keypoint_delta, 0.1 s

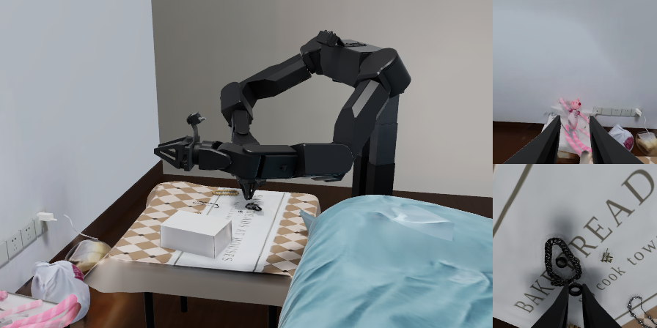R 6 786 1835, 0 100 0, -89 0 -46, 13. L -218 472 1403, -98 -5 18, 18 0 98, 29. Camera 832, 0 34 94, 100 0 0

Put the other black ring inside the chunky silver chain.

R509505508495499502503499505 L500500500501500505499500496
